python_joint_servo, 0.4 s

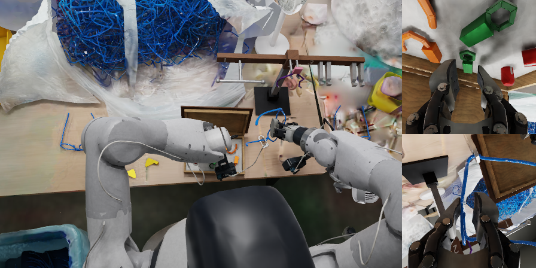R joints -112 75 85 -126 -108 20 5, 435 -178 152, 53 48 -69, -28 88 39, 17. L joints -23 -86 42 -100 61 -38 -20, 409 20 24, 29 -3 -96, -33 93 -13, 27. Camera 45 54 1144, 34 0 -94, 2 -100 0
right.servo_j([-1.959, 1.304, 1.482, -2.196, -1.876, 0.356, 0.093])
right.gripper.move(0.017)
left.servo_j([-0.403, -1.494, 0.740, -1.750, 1.059, -0.665, -0.353])
left.gripper.move(0.027)

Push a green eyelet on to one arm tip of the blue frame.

right.gripper.move(0.000)
left.servo_j([-0.405, -1.495, 0.740, -1.750, 1.047, -0.664, -0.360])
left.gripper.move(0.000)
